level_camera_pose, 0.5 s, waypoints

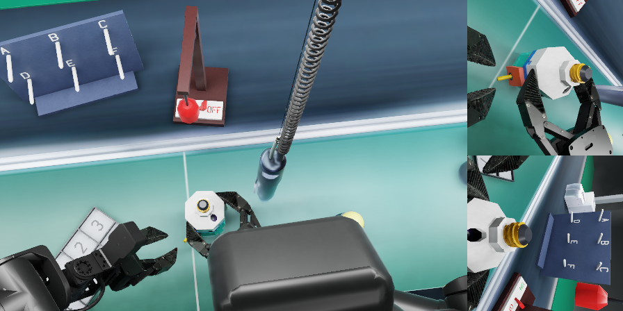R -72 1094 216, -67 36 65, 69 0 72, 80. L -135 1104 138, 55 75 36, 59 -5 -81, 31. Camera 1217, 0 96 29, 100 0 0
R482774304433536565569500572080 L466776285555575536559495419031

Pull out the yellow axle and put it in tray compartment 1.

R481773304432536564569500572066 L467781284550575544568498427030
